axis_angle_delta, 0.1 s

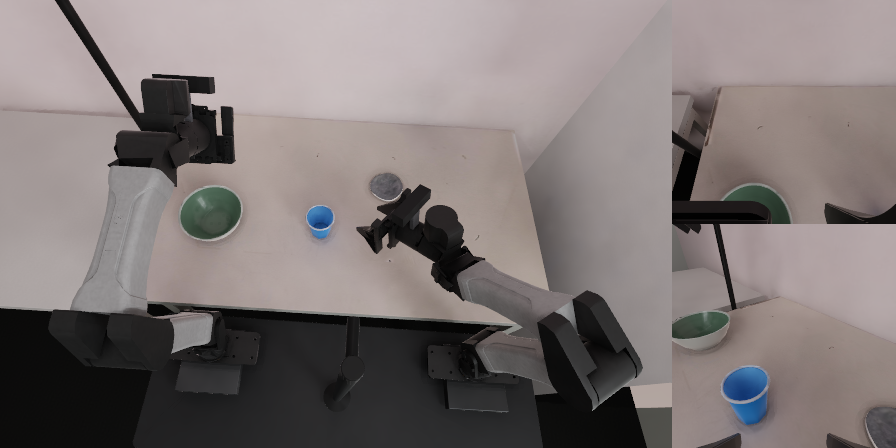R 285 -45 116, 60 77 -23, 79 -62 -3, 73. L 336 291 272, 76 0 -65, 0 -100 0, 74. Camera -119 26 869, 46 1 -89, 6 -100 2

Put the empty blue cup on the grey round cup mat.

right position: -1.3 1.3 -3.1; rotation: -0.31 0.18 0.93 4.8; gripper: 7.4
left position: 0.0 0.0 0.0
